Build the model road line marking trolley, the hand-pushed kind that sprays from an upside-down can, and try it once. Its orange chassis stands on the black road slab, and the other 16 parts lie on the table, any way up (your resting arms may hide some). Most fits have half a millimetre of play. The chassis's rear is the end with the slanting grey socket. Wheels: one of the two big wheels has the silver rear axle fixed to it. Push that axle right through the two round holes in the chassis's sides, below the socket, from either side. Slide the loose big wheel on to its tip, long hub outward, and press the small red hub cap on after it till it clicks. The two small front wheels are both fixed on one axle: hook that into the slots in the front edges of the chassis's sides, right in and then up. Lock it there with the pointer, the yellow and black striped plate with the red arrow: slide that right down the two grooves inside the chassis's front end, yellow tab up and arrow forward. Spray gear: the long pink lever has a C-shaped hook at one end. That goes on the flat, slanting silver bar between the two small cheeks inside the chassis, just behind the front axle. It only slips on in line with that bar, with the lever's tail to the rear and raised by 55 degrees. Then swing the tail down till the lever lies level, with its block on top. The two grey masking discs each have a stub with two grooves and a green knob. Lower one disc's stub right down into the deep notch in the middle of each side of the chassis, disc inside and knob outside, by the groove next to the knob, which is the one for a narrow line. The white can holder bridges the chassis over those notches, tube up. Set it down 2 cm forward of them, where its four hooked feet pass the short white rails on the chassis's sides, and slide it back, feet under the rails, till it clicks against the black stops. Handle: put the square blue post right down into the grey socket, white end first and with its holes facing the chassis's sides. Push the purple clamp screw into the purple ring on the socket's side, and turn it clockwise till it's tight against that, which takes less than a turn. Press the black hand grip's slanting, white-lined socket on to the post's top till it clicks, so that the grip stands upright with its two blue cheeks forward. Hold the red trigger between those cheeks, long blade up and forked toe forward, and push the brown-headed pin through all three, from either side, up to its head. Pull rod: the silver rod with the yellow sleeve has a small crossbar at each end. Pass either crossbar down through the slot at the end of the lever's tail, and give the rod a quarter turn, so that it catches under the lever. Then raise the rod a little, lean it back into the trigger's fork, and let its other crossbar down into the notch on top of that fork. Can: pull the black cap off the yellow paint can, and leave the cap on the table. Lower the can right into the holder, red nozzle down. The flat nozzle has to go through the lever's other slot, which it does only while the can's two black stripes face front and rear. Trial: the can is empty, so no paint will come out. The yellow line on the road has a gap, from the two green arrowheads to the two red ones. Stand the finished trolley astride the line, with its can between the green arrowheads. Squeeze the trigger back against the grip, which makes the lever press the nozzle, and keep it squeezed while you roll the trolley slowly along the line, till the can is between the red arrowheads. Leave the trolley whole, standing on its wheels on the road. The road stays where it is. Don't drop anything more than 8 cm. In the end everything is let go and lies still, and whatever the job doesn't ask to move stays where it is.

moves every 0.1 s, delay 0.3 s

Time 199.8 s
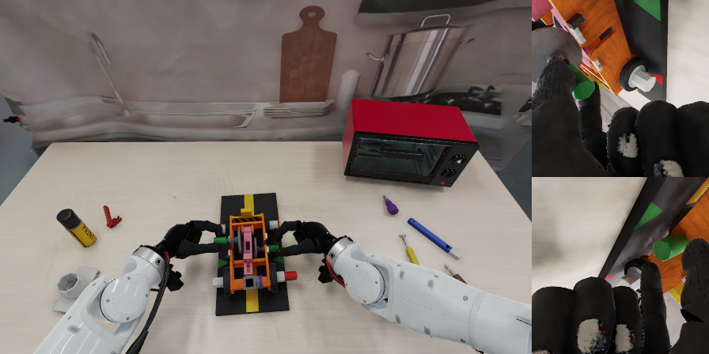C547 R505664342404524486508473404027e591596263 L469651338596529501491526596013e413614223

L501507501500500498491
L501505501
L501502501
L501499502
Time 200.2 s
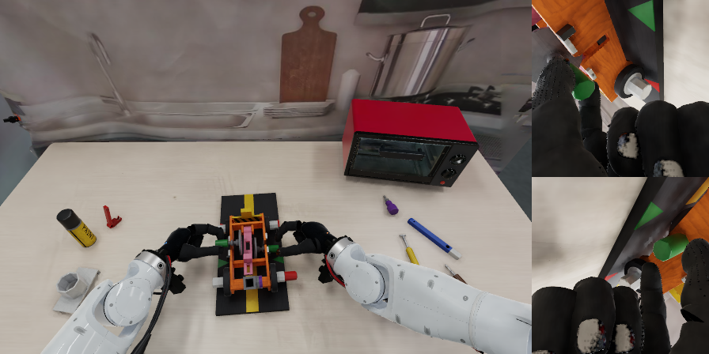C547 R505664342404524486508473404027e591596263 L469654338596527502491525596013e414614224

L501498502
L501498501
L501498501
L501498501
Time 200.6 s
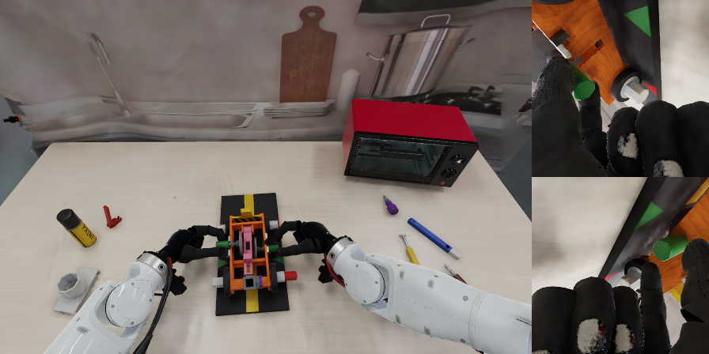C547 R505664342404524486508473404027e591596263 L469655338597526502492526596013e415614225

L501498501
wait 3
L500499500500499499491
L500499500500497499491
L500503500
L499507500
L498509500
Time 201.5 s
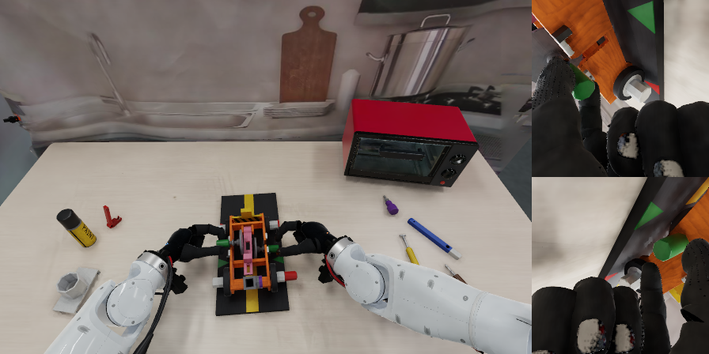C547 R505664342404524486508473404027e591596263 L470654339597525503490525596013e415614225

L499509500
L500506500
L500506500
L500507500
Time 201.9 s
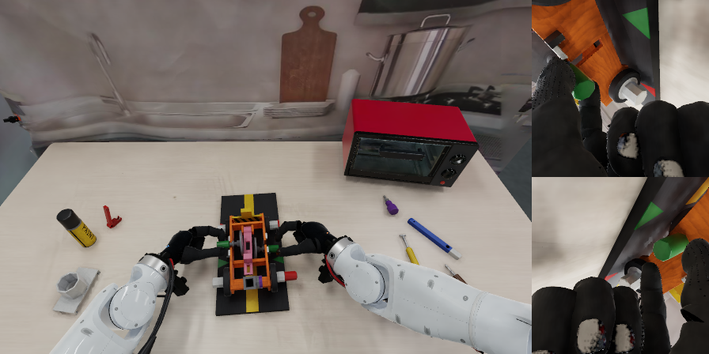C547 R505664342404524486508473404027e591596263 L470657339597525504490525596013e416615225

L500506499
L500503499
hold
hold
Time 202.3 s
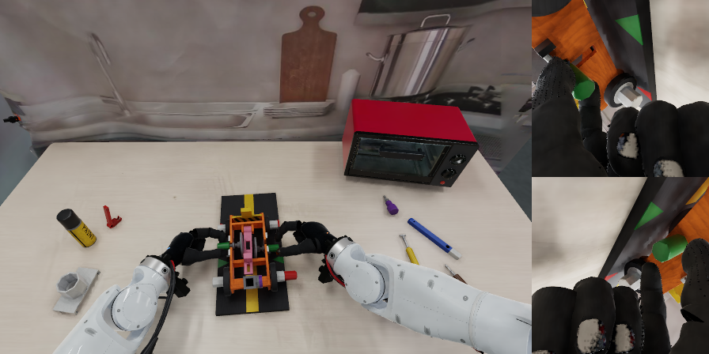C547 R505664342404524486508473404027e591596263 L470659339597525504490525596013e416615225

hold
L499506500
L499510500
L500510500
L500506500
L500505500
